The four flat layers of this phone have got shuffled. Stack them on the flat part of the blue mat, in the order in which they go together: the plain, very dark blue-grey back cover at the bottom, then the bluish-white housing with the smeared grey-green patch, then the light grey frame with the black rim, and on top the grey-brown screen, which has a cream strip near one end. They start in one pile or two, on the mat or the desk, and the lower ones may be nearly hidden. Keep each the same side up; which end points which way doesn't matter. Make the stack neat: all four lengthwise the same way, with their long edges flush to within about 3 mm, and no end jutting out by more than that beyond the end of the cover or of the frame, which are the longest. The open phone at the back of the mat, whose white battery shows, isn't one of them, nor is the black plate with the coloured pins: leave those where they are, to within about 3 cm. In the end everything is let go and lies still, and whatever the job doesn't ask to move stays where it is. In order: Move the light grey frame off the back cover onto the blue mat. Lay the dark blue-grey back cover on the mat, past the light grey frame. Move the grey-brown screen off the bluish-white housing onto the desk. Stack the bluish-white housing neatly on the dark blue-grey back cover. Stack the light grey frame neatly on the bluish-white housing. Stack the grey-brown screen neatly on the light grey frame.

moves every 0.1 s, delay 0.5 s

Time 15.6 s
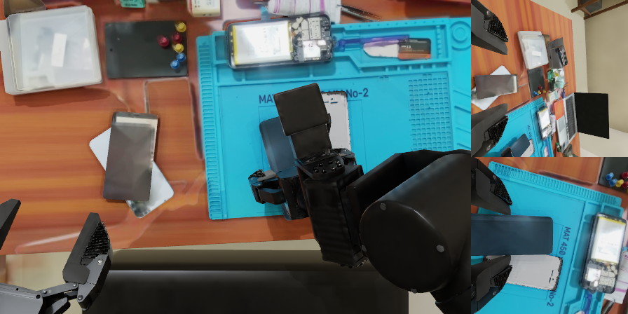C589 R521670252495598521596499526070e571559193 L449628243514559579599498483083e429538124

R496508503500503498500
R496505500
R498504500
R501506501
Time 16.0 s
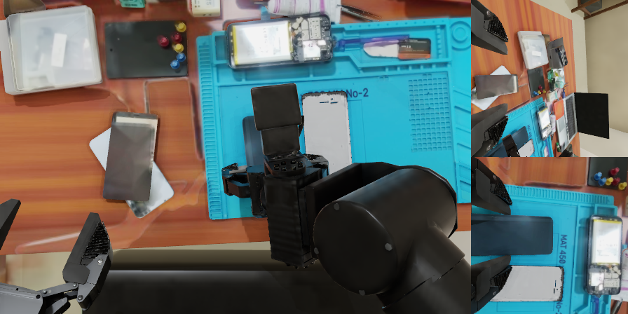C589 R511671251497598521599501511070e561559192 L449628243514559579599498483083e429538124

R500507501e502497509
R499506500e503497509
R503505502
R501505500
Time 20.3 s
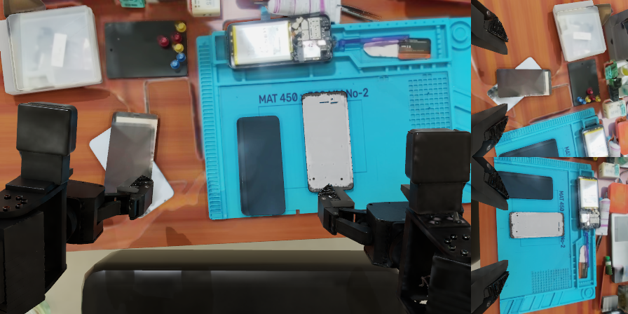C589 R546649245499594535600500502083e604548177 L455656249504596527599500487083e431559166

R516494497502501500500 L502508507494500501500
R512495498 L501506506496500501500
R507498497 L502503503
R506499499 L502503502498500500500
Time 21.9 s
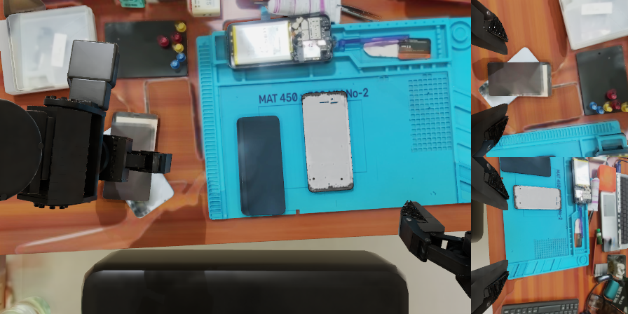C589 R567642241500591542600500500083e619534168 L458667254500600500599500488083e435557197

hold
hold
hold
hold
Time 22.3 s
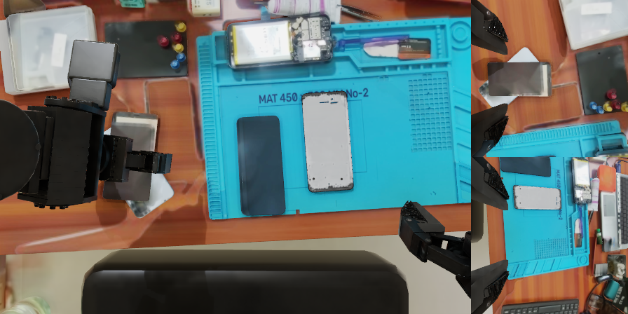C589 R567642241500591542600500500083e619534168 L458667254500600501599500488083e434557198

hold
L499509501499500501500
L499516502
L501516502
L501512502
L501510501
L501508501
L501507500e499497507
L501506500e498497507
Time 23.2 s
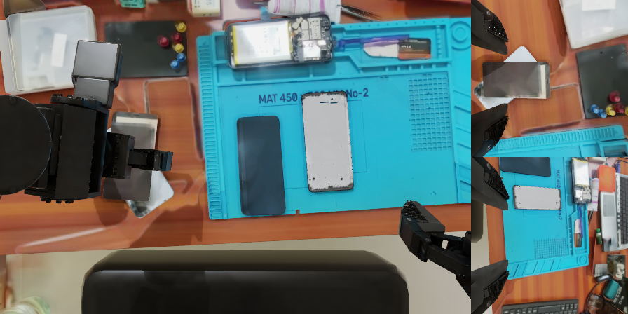C589 R567642241500591542600500500083e619534168 L458671254499600500599501488083e436556201

L498506500
L499506500
L501505500
L501502500500500500495
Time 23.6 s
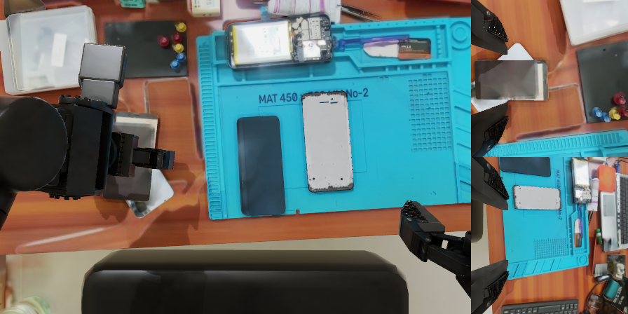C589 R567642241500591542600500500083e619534168 L458675255500600500599500488083e437555204

L501501500500500500495
L501500500500500499495
L501500500500500499493
L500500500500500500493
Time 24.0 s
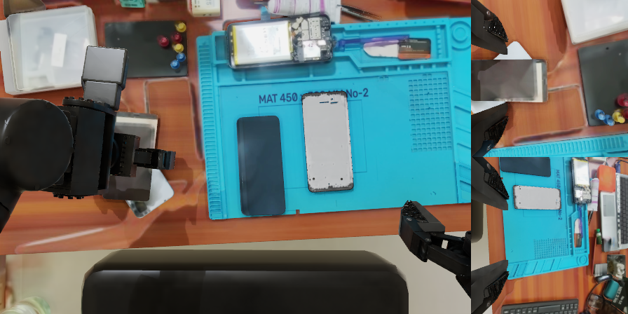C589 R567642241500591542600500500083e619534168 L458678255499600500599501488083e438554206

L500500500500500500493
L501500500500500500493
L501500500500500500495
L501501499500500500495
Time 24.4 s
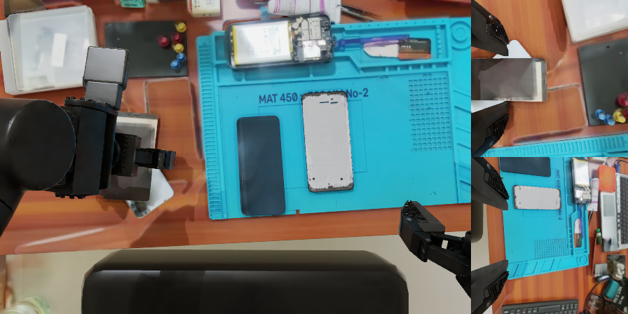C589 R567642241500591542600500500083e619534168 L458678255500600500599500488078e438554206

L501501499500500500506
hold
L501500500
L501499500
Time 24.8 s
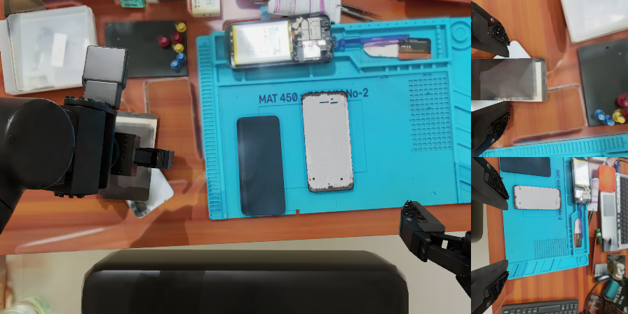C589 R567642241500591542600500500083e619534168 L458678255499600499599501488075e438554206

hold
L501499499
L501497498
L500494498
L492487496500497499500
L485481494500494499500e473503481
L473486490500489500500e472502478
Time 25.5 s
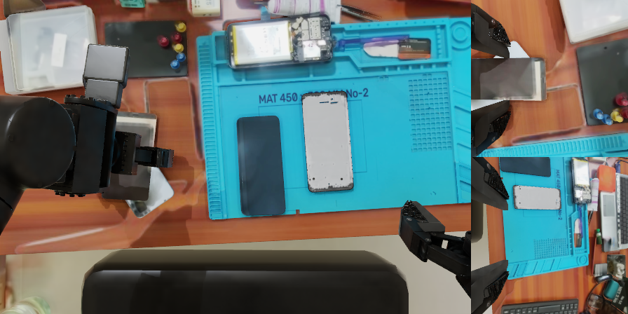C589 R567642241500591542600500500083e619534168 L458678255499600500599501488073e438554206

L468493487500487500500
L478498489500491500500
L478500489500490500500
L474500489500487499500
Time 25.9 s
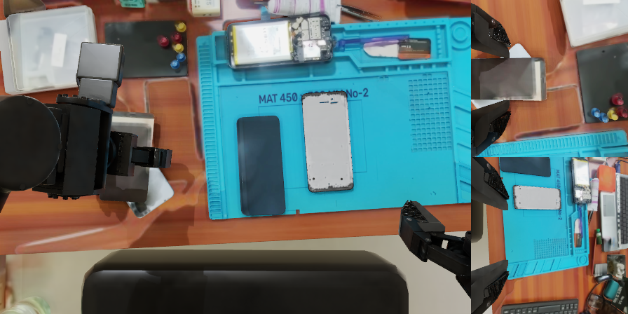C589 R567642241500591542600500500083e619534168 L457673254500600500600500491073e434555203

L476501490499491500500
L478501491499491500500
L478500491500489499500
L476501490500491501500
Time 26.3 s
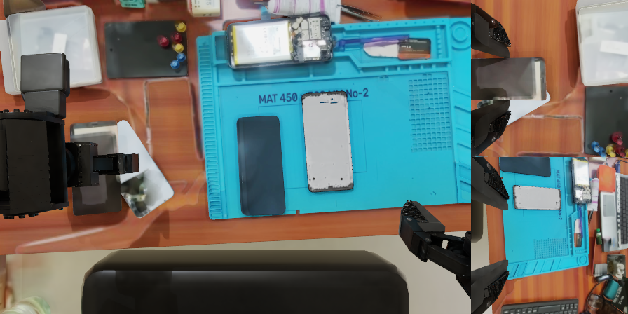C589 R567642241500591542600500500083e619534168 L447670250499600500600501506073e426556194

L484506493500494501500
L491510496500496499500
L491512495500496500500
L491509497500497500500
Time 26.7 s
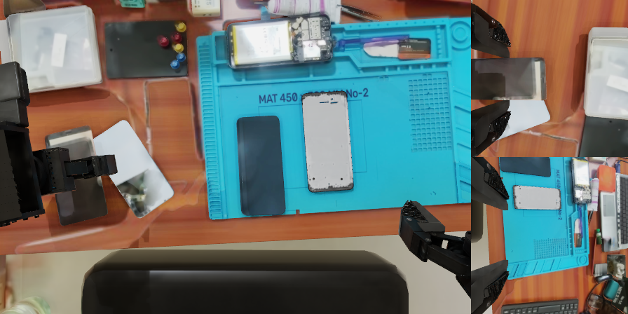C589 R567642241500591542600500500083e619534168 L438670247500600500598500521073e423556189

L496505498
L498505500
L499506501
L500507501
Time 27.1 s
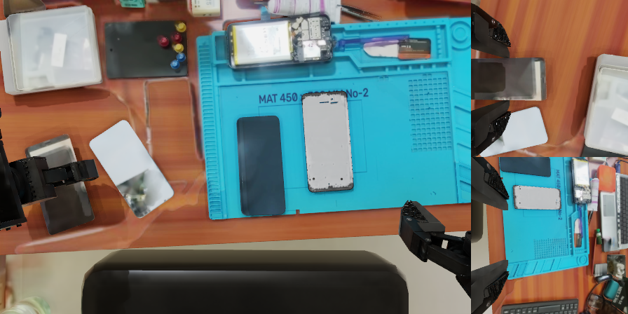C589 R567642241500591542600500500083e619534168 L431673244500600500596501530073e421555187

L502506501
L501505501
L501505500
L501503500
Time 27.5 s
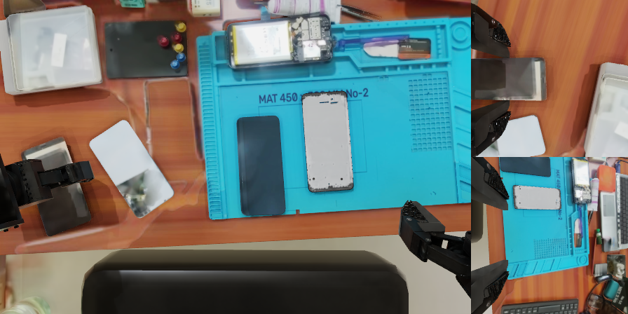C589 R567642241500591542600500500083e619534168 L429676243500600499595500531073e421555188

hold
hold
hold
hold
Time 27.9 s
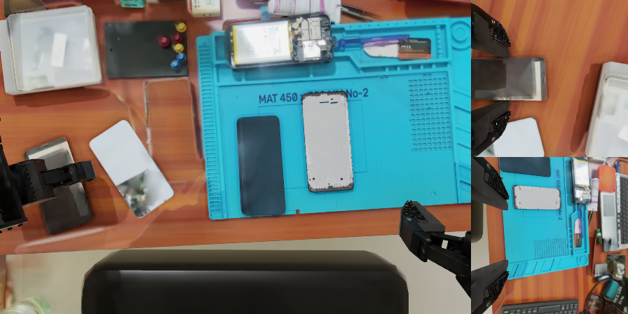C589 R567642241500591542600500500083e619534168 L429678243500600499595500531073e422555189

hold
L500500500500500500514
L500499500500499500510
L500499500500499500508
L500498500500500500505
L500494499
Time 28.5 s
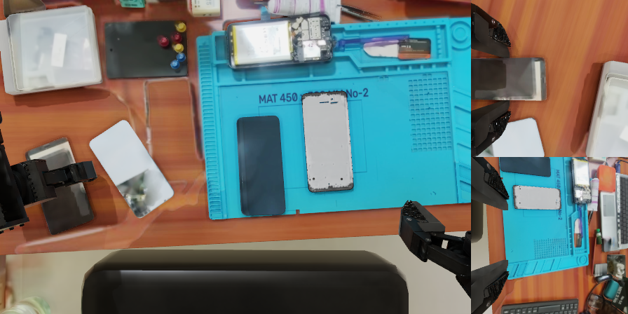C589 R567642241500591542600500500083e619534168 L429679243500600499595500531073e422555190

L500490499
L509484500502497501500
L519480500504494502500
L532488499505492502500
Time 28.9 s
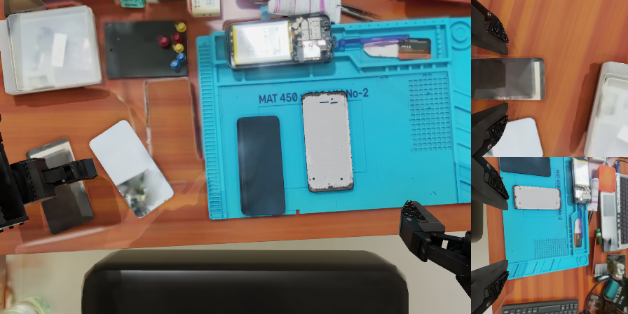C589 R567642241500591542600500500083e619534168 L429678244500600500595500532082e422555189

L535497498505491502500
L535500498505492501500
L533500499505492502500
L530500499505492503500
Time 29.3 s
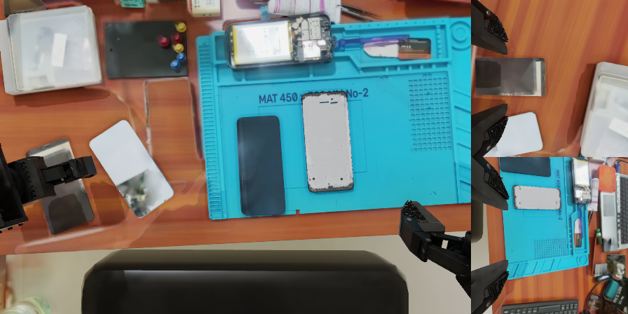C589 R567642241500591542600500500083e619534168 L432673245498600502594501534083e422556185

L529500498504494501500e510502491
L521501498503495501500e502500495
L509501498
L508504497500499501500
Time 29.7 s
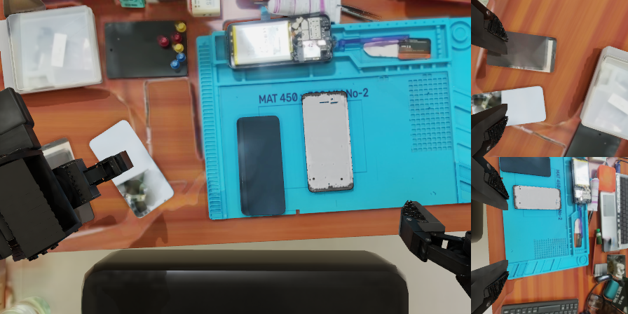C589 R567642241500591542600500500083e619534168 L445671246494599509589501545083e431559176

L507507497501498501500
L508507499e499500505
L506506499501498500500e495499507
L503505500
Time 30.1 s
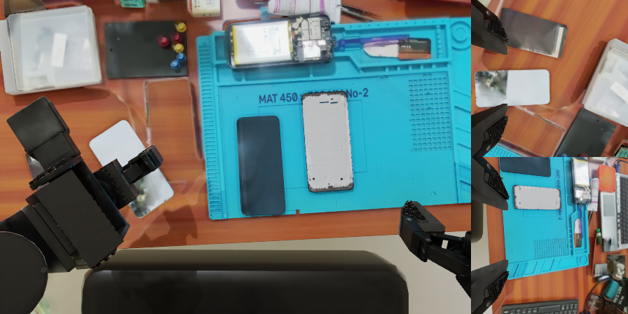C589 R567642241500591542600500500083e619534168 L455671247490598515585501553083e436560173

L504505499500499501500
L505504501
L506504501501499500500
L503503501e494499506
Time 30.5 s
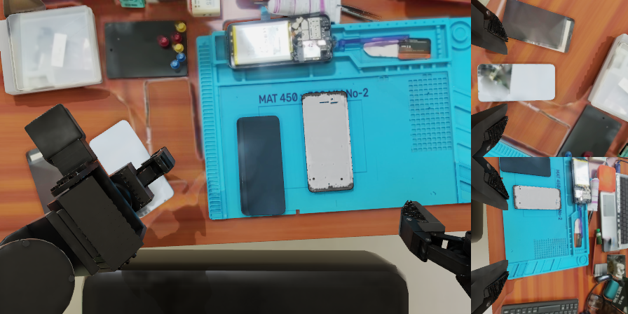C589 R567642241500591542600500500083e619534168 L459673246489598516584500555083e437561173

Le492499506
L497500500
hold
hold
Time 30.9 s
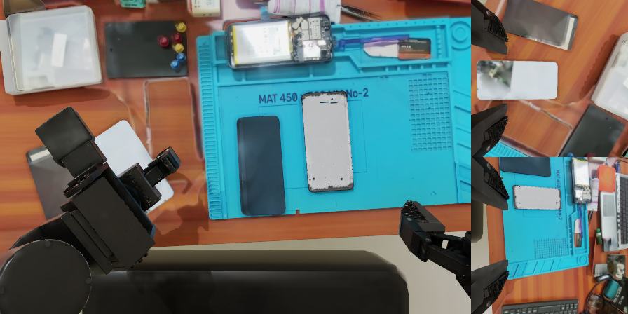C589 R567642241500591542600500500083e619534168 L460675247488598516583501556083e438561175

hold
hold
hold
hold
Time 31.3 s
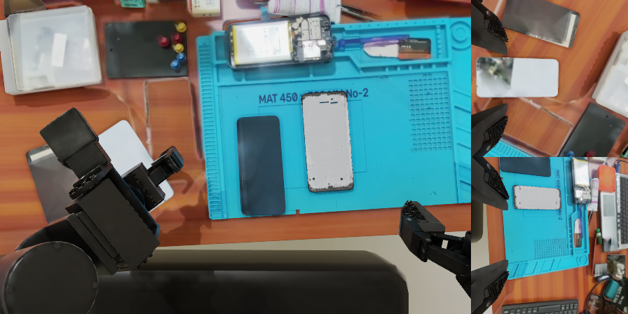C589 R567642241500591542600500500083e619534168 L461676247488598517583500556083e437561176

hold
L500503500
L500505499
L500506499
L501505500
L501504501e496499508
L501503501500500500495e494499508
L499501501500501501495
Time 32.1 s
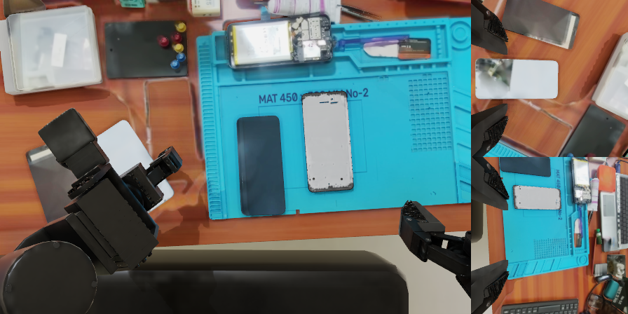C589 R567642241500591542600500500083e619534168 L460677246488598517583500556083e436561176

L500500500500500501495
L500500500500500500493
L500501500500500500493
L500501500500500500493
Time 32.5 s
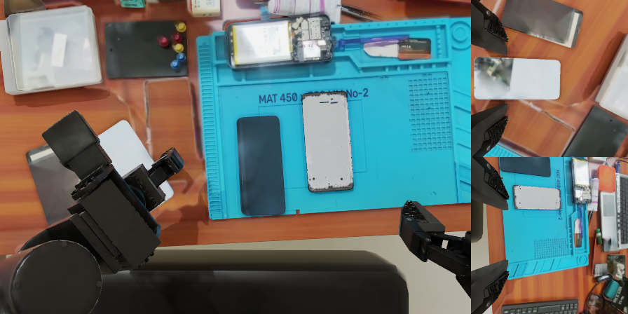C589 R567642241500591542600500500083e619534168 L461678246488598517582500557083e436560178

L501500501500500500493
L501500501500500500493
L500500500500500500495
L500500500500500500495
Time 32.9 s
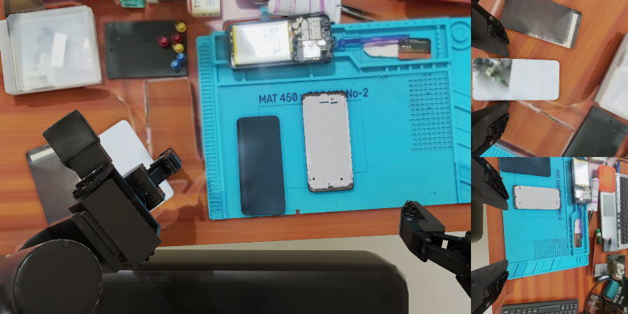C589 R567642241500591542600500500083e619534168 L461679246487598517582501557076e436560179

L500500500500500500506
L500497500
L500493500
L508486498500503500500
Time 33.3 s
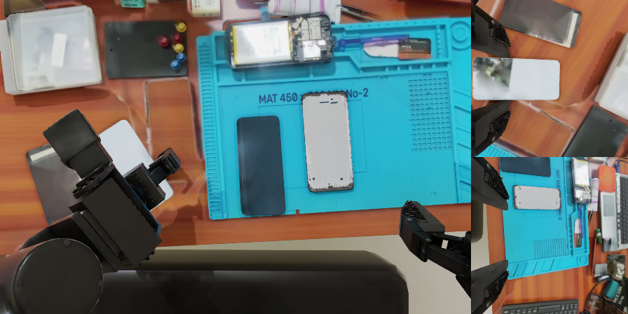C589 R567642241500591542600500500083e619534168 L461679246488598517582501557073e436560179

L516481497500506500500
L528484496500509499500
L534489496500511499500e500500507
L528493497500509500500e500500509
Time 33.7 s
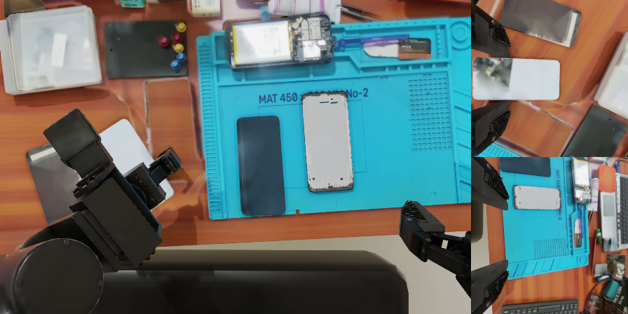C589 R567642241500591542600500500083e619534168 L461678247488598517583501556073e435560178

L528496500500510500500
L532499499500512500500
L528499498500509500500
L528499498500509500500
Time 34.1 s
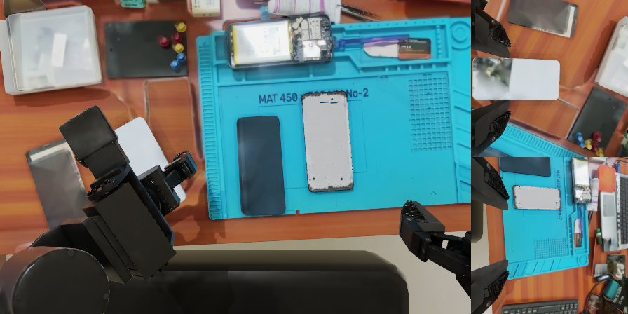C589 R567642241500591542600500500083e619534168 L469672246490598518588500548073e435560177

L531500498500511501500
L528499499500509500500
L525499500501508499500e507499514
L521500500501508500500e506498515
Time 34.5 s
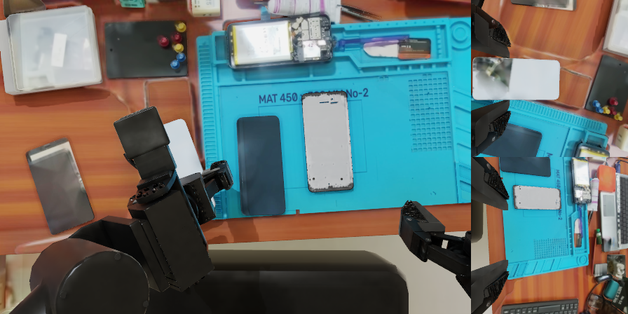C589 R567642241500591542600500500083e619534168 L481670245493598519594500535073e437560181

L521499499500508500500
L518499499500506500500
L512500500500504500500
L508502500
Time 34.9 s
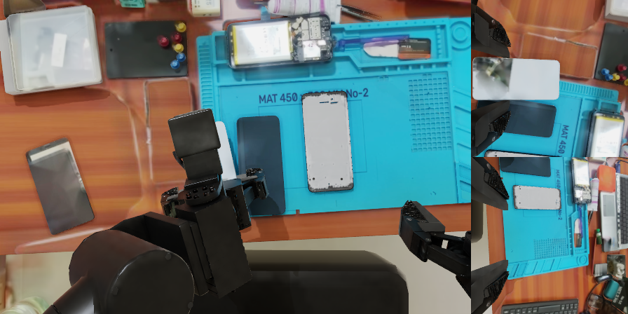C589 R567642241500591542600500500083e619534168 L493670244495598520597500523073e442561185

L507504501500502500500
L507504500500503500500e503498511
L506503501e501497512
L504503502501503501500
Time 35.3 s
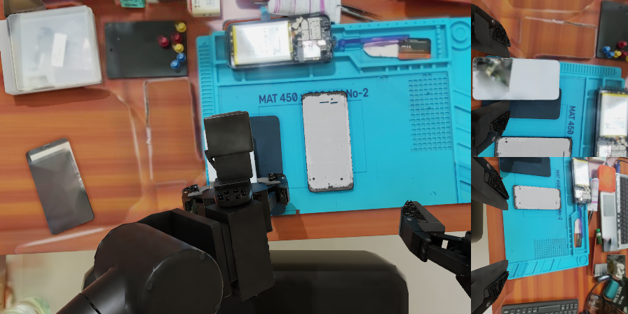C589 R567642241500591542600500500083e619534168 L500670244497598520599500514073e445560189

L505503501
L507503500500502500500
L504501500
hold
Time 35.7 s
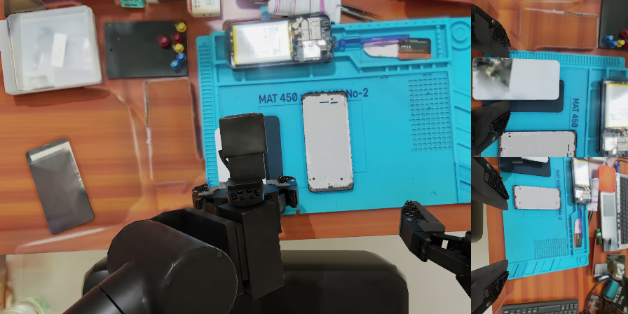C589 R567642241500591542600500500083e619534168 L503672244498598520599500510073e447560191

hold
hold
L506501503
L510502505
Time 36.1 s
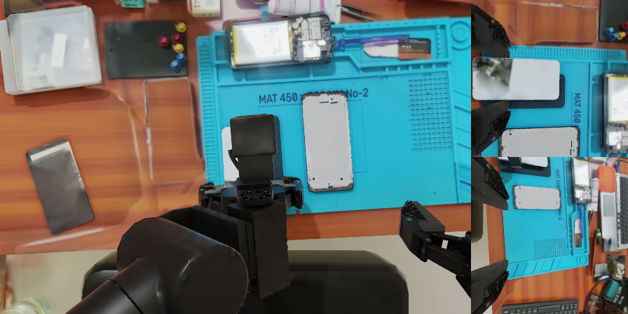C589 R567642241500591542600500500083e619534168 L505673244498598520600501508073e449559194

L512501506
L509501506
L505501503
L503502503
L503505503e504497510
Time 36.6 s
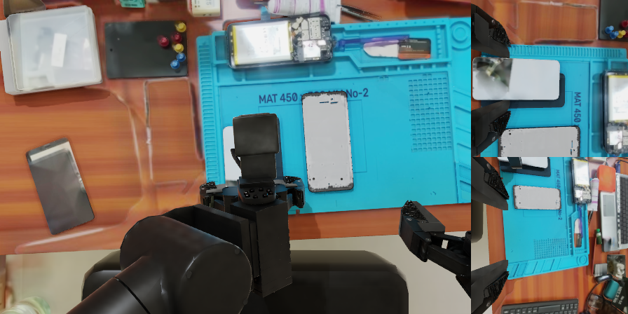C589 R567642241500591542600500500083e619534168 L506674244497598520600501507073e450559194

L504505504e506496511
L502503504
L501503501
L500504500
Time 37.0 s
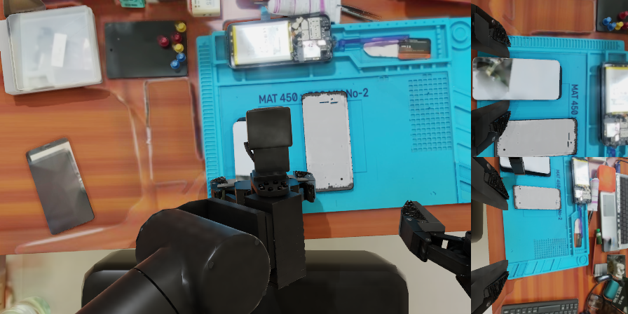C589 R567642241500591542600500500083e619534168 L509674246498598520600501507073e455558197

L500502500
hold
hold
hold
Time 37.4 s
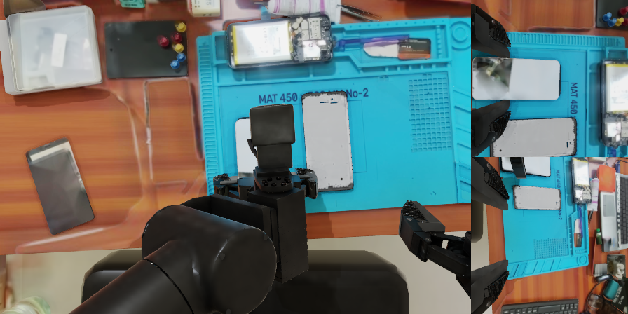C589 R567642241500591542600500500083e619534168 L510676247498598520600501507073e457557200

L501500501500500499514
L500500501500500499511
L500500500500500500509
L500500500500500500505
